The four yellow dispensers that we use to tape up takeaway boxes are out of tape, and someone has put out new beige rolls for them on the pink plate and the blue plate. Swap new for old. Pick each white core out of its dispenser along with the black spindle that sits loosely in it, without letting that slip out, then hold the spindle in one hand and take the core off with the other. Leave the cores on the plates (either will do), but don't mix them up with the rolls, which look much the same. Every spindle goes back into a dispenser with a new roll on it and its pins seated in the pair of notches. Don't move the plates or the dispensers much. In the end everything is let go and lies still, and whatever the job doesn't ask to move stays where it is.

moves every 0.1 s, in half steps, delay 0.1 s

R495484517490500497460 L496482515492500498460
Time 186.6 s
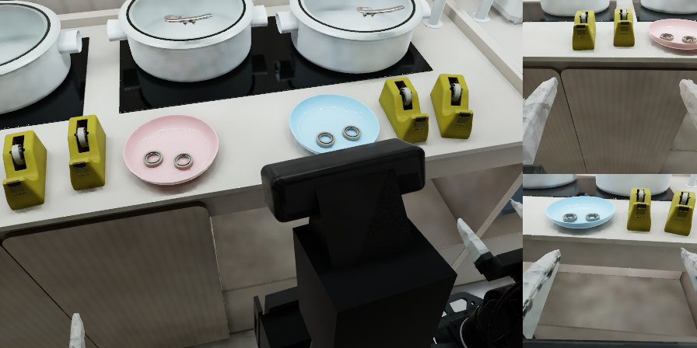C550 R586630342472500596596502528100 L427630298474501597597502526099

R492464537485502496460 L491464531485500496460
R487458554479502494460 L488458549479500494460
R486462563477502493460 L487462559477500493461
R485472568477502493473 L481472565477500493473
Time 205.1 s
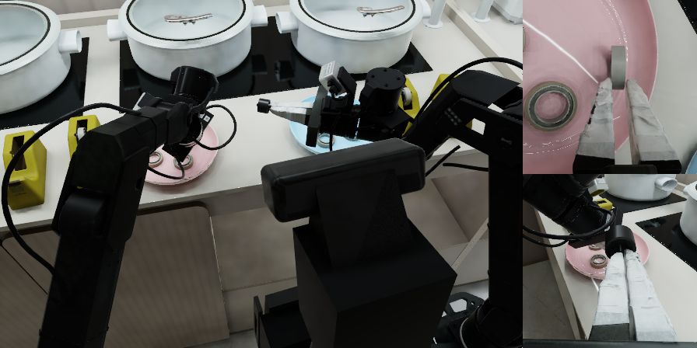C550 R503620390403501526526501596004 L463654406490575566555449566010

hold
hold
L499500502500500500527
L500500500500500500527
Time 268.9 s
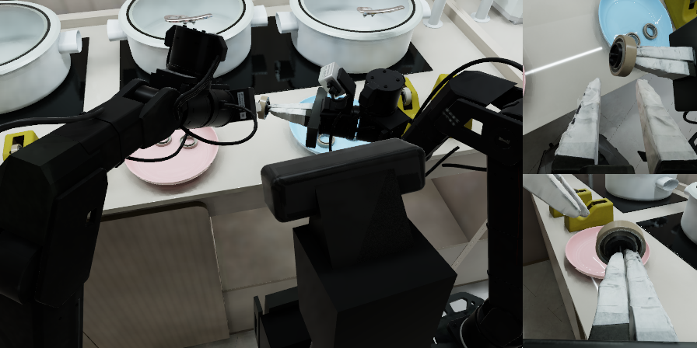C550 R503620390403500526526501597004 L496613383541560569591468474027

L513502499511500534500
L516510502509500536500
L515512504510500532500
L515512504509500527500
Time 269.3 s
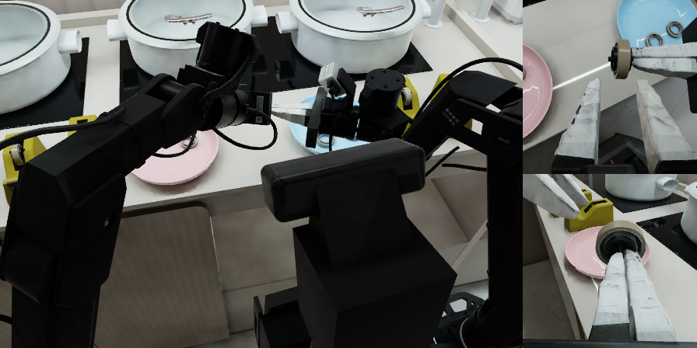C550 R503620390403500526526501597004 L497613383527562574596490474027

L510510503504500516500
L506506502
hold
hold
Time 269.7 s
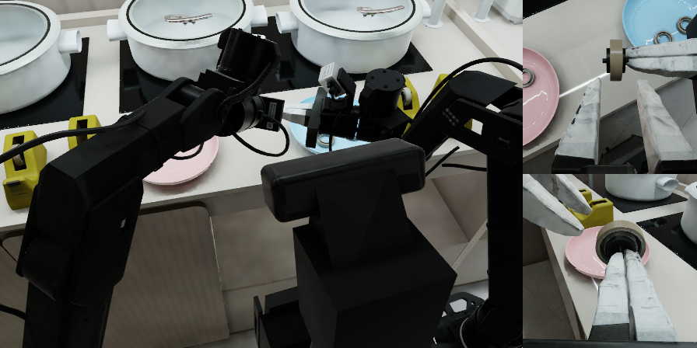C550 R503620390403500526526501597004 L499614384521561576596499474027

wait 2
L500506508
L501508513
L501512513
L501512513
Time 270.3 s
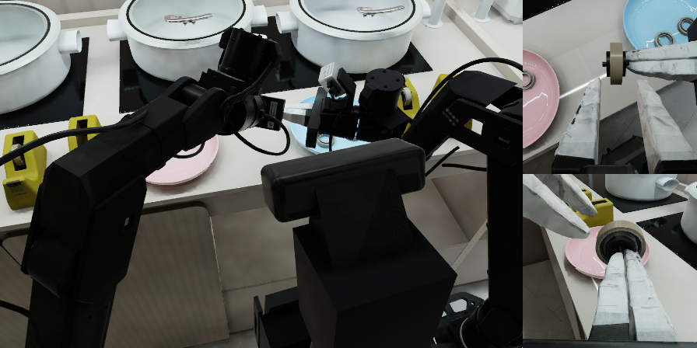C550 R503620390403500526526501597004 L499615385521562576596500473027

L501512513
L501512513
L502508509
L501504504
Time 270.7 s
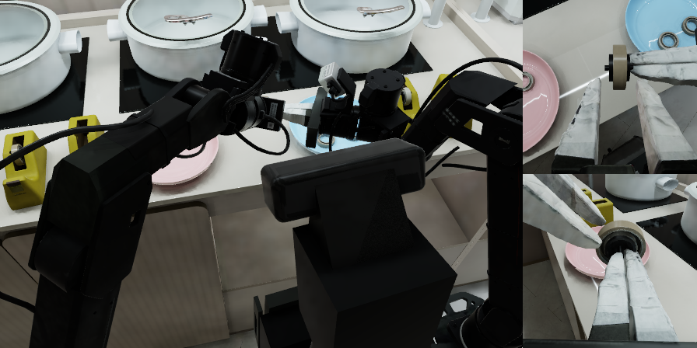C550 R503620390403500526526501597004 L499617387520562576596501474027

hold
hold
hold
hold
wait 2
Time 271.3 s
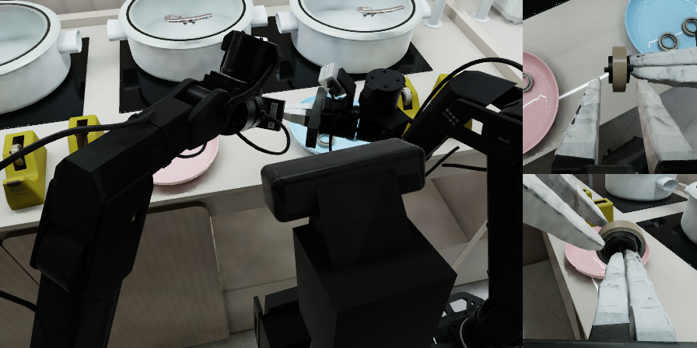C550 R503620390403500526526501597004 L500617387521562576596500474027

hold
L500500500500500500473
L500500500500500500473
L500500500500500500487
L500500500500500500491
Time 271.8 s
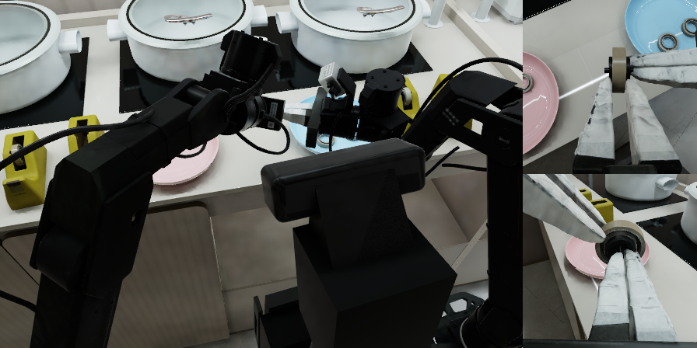C550 R503620390403500526526501597004 L500617387521562576596500474010

L500500500500500500491
L500500500500500500491
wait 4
R500500500501500498514
R500500500500500500514
R500500500500500500510
hold
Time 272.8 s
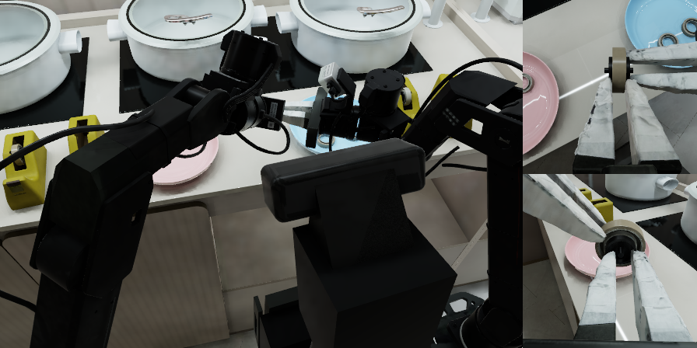C550 R503620390403501526526500597015 L500617387521562576596500474010

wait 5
R504500499 L476502504498496499491
R511500497 L453506505498492499491
R516498496 L431508509498490501491
R516498496 L425500508498490499491
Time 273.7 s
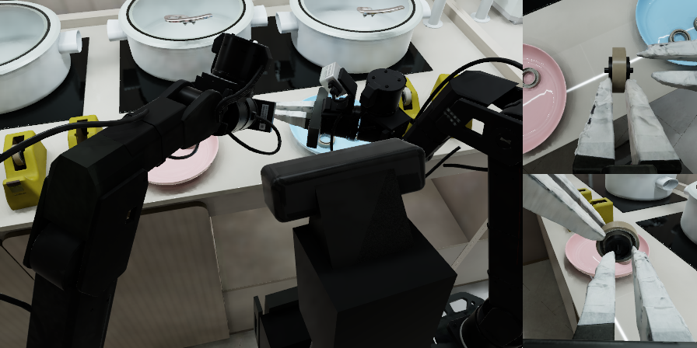C550 R504620389403501526526501597016 L494620388518564575597500476010

R515498498 L425498508499488498491
R513500498 L426500506498488499491
R513500498 L427504506498490501491
R514498496 L427504506498490499491
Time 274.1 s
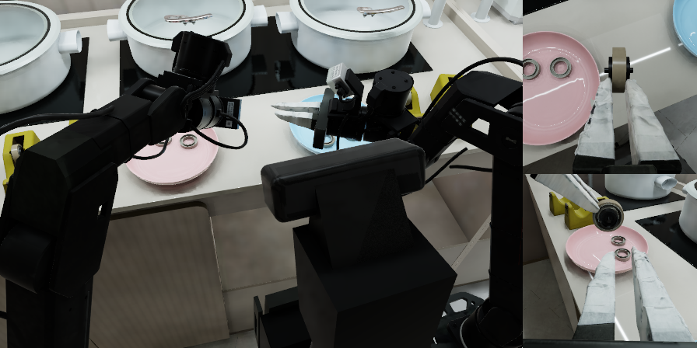C550 R506620389403501526526501597016 L480621390513565575599500483010

R513498498 L427504508498488499491
R511498497 L427504506496488499491
R509498498 L427504506496488499491
R509498498 L426506506498488501491
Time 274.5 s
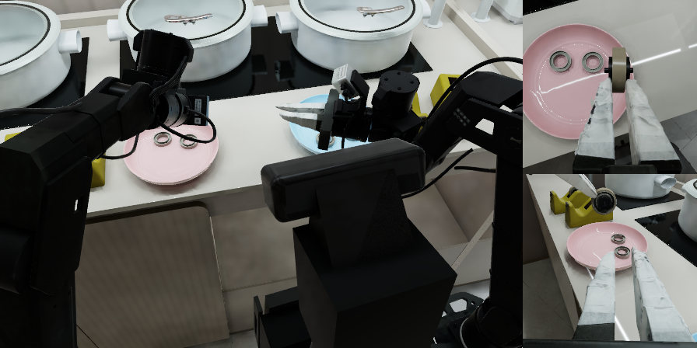C550 R508620388403501526526501597016 L466622391508566574600499491010

R509498498 L426508506498490501491
R509500498 L427508506496490499491
R509500498 L427504508498488499491
R509498498 L427506508498488501491
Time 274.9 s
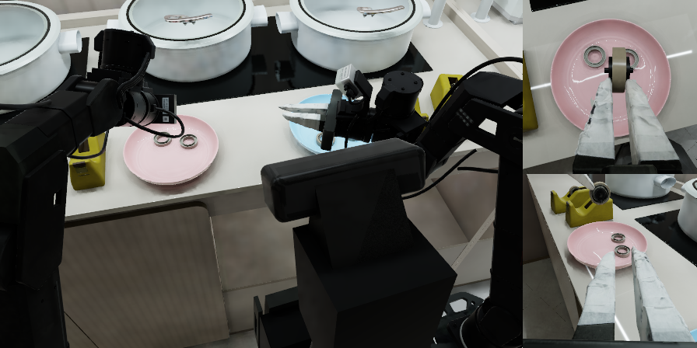C550 R509620388403501526526501597016 L451624393502568573600499498010

R507498498 L429508507496488501491
R507498498 L427510506496488499491
R507500498 L427510508496490499491
R506498500 L425510508496490501491
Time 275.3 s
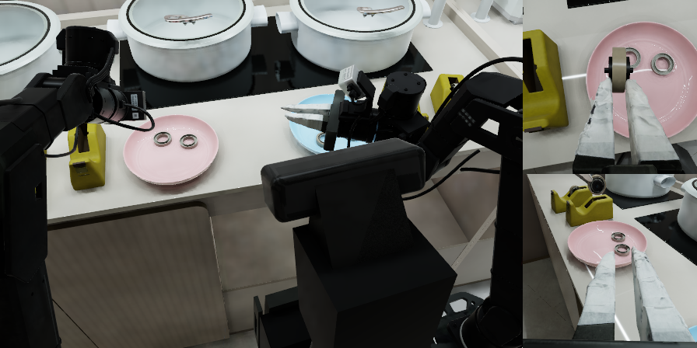C550 R510620388403501526526501597016 L438625394497569572600499505010

R504498499 L427510508496488501491
R504498499 L427510508496488501491
R504498499 L429512509496490499491
R504498499 L431512509496490499491
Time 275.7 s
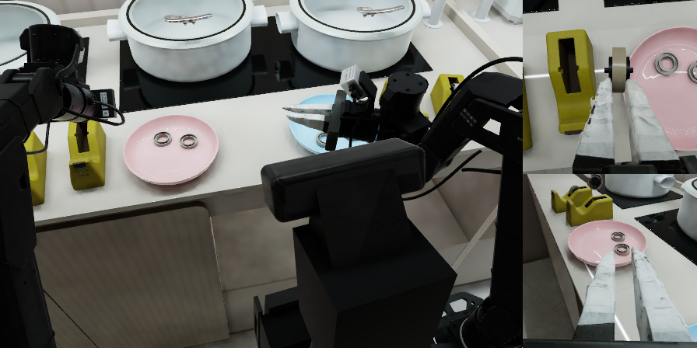C550 R511620388403501526526501597016 L423626395492571570599499512010

L455508506496492501491
L465512505496494501491
R502500499 L470516504498494499491
L466518503498494499491
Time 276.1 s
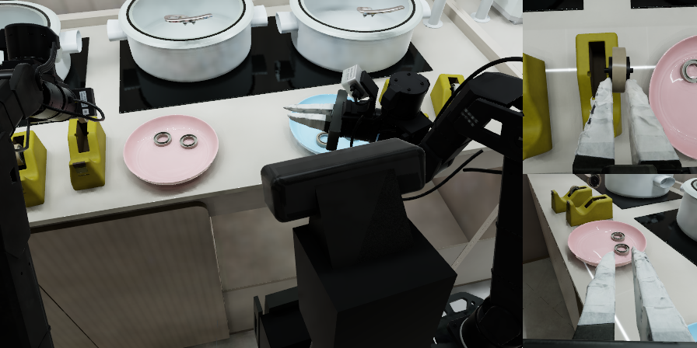C550 R511620388403501526526500597016 L414628396488572568599500517010

L470516502498494499491
L487518502
L497518503
L500518500
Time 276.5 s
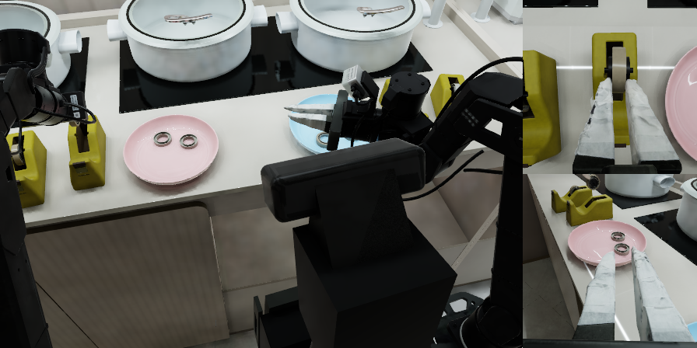C550 R512620387403501526526500597016 L410631397486573567598500520010

L500518500498498499491
L500518500
L499516502500496500491
L500514500
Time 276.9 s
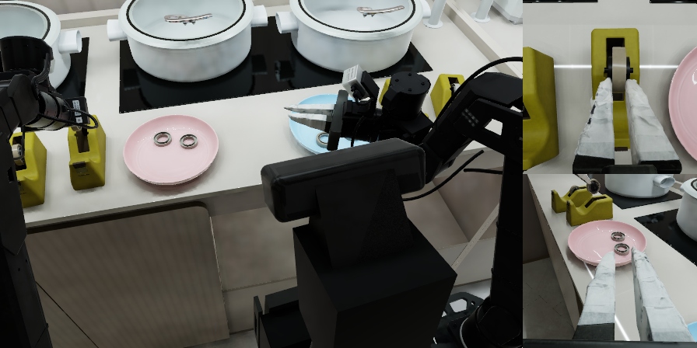C550 R512620387403501526526500597016 L409634397486573567598500521010

L502508501
hold
hold
hold
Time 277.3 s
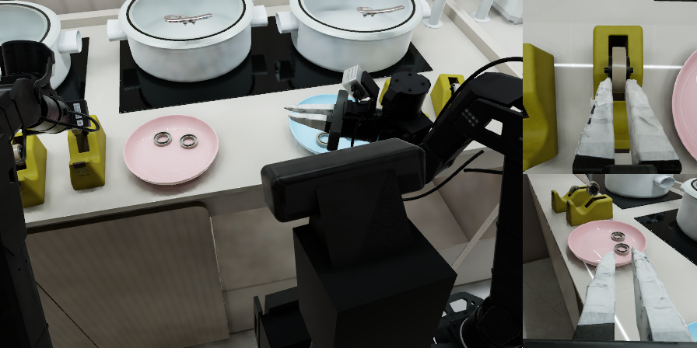C550 R512620387403501526526500597016 L409635397485573566598500522010

L502502501
L502504501
L502510499
L502512501
L502512501
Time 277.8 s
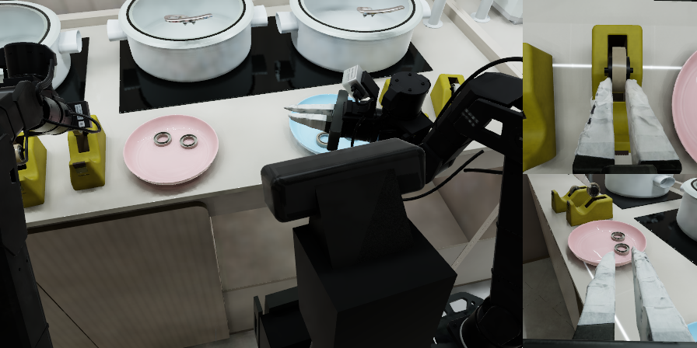C550 R512620387403501526526500597016 L409637397485573566598500522010

L502512501
L502508501
L501506498
L500500500
